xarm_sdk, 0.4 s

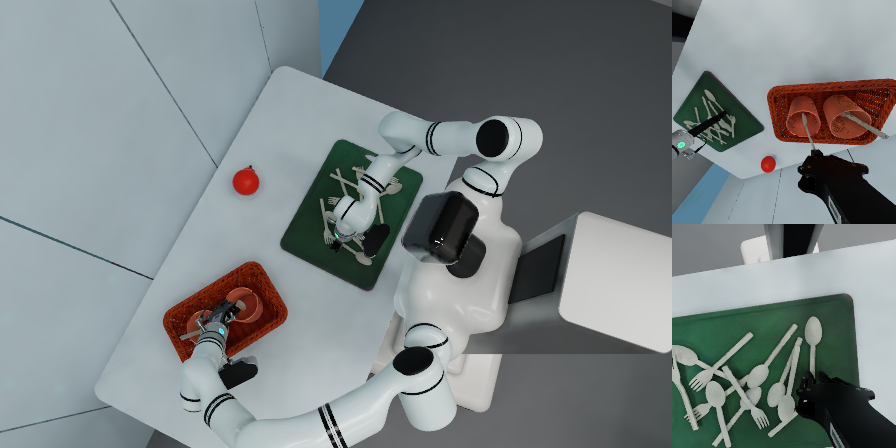R 252 -61 29, 7 -1 -100, 20 98 0, 17. L 442 241 203, 30 -46 -84, 63 75 -18, 1. Camera 138 242 1312, 11 -26 -96, -92 -39 0
right.set_servo_cartesian([252.5, -61.2, 28.9, -180.0, 4.0, 168.4])
right.set_gripper_position(233)
left.set_servo_cartesian([442.1, 241.5, 202.9, -167.6, 30.9, 146.4])
left.set_gripper_position(17)

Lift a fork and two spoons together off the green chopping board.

right.set_servo_cartesian([253.8, -62.9, 21.2, -179.8, 4.1, 168.2])
right.set_gripper_position(225)
left.set_servo_cartesian([441.3, 239.0, 182.1, -167.8, 30.8, 146.5])
left.set_gripper_position(0)
